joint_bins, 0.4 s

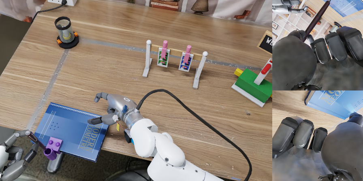R joints -36 -12 -70 -107 -24 -48 6, 396 271 90, -14 66 -74, -99 -2 16, 73, tips -54 -122 236, -53 -209 236, -11 -138 135, 9 -142 131, 21 -151 119. L joints 118 21 -24 -95 1 -56 18, 239 397 164, 70 -68 -23, 69 72 -1, 10, tips -47 161 224, -47 179 225, -18 148 133, 0 151 127, 13 162 117. Camera 28 57 903, 51 11 -86, 20 -98 0

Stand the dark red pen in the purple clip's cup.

128 128 128 128 128 128 128 199 128 128 128 128 128 128 128 128 128 128 128 128 128 128 128 130 131 131 125 119 134 124 0 128 128 128 128 128 128 128 128 128 128 128 128 128 128 128
